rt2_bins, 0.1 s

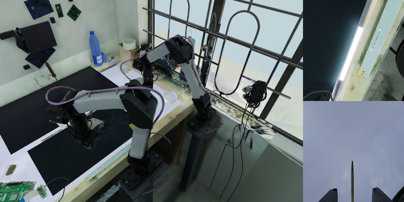R 388 -180 14, 1 0 -100, 69 -72 1, 25. L 189 351 157, -1 0 -100, -94 -34 1, 39. Camera -330 493 856, 52 -51 -69, -70 -72 0

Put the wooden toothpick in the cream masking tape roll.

0 128 128 128 128 128 128 198 128 128 128 128 128 128 144
